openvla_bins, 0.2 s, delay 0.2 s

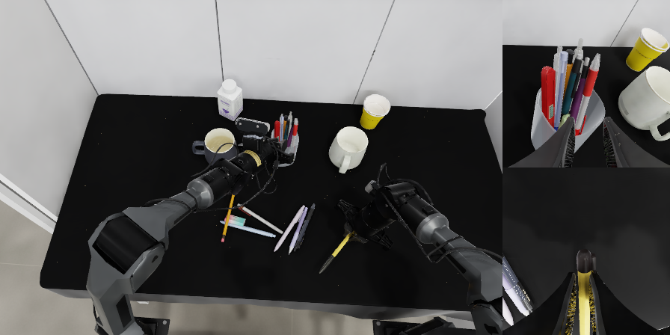R 239 159 864, -16 45 88, 74 64 -19, 9. L 70 -61 903, 54 -37 76, 84 20 -51, 21. Camera 900, 1 -48 -88

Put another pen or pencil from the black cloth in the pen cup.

123 113 123 142 121 119 0 124 135 129 111 126 120 53
